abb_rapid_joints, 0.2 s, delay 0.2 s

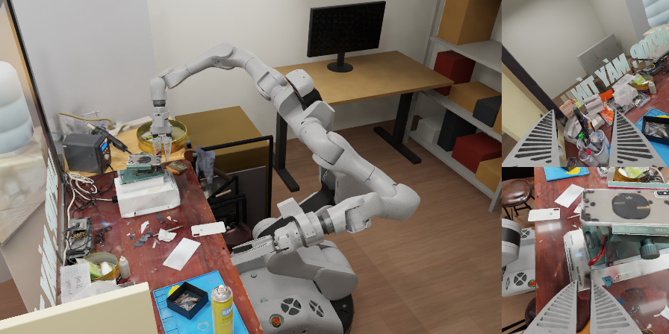R joints 87 -68 -162 -81 51 3 65, 498 -364 161, 9 46 -88, 98 -18 0, 21. L joints 108 37 -88 -127 -39 23 -48, 401 555 409, 95 -11 -29, -25 -82 -52, 98. Base. Camera 613 1376 1275, -24 -79 -56, -96 29 0
T_ROB_R: MoveAbsJ [87.3,-67.6,-162.1,-81.4,51.2,3.2,65.5], vmax, fine, tool0;
T_ROB_R: g_MoveTo 20.8;
T_ROB_L: MoveAbsJ [107.7,36.8,-88.4,-127.0,-39.1,22.6,-48.4], vmax, fine, tool0;
T_ROB_L: g_MoveTo 98.4;
Set_base [0.0,0.0,0.0];

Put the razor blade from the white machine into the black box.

T_ROB_R: MoveAbsJ [85.6,-66.9,-161.3,-81.1,51.1,4.0,64.6], vmax, fine, tool0;
T_ROB_R: g_MoveTo 22.1;
T_ROB_L: g_MoveTo 100.4;
